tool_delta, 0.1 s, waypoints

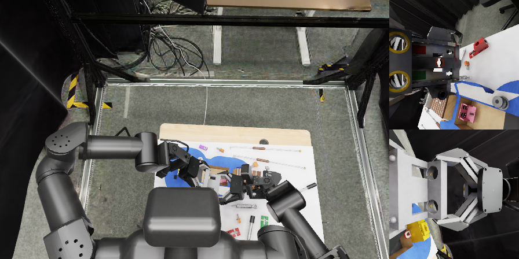R 93 1113 178, -94 33 7, 19 35 92, 95. L 68 1079 196, 72 59 -37, 18 35 92, 88. Camera 1364, 2 93 36, 100 -2 0

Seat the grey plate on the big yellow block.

R501500500501500501512 L500499501500500500459
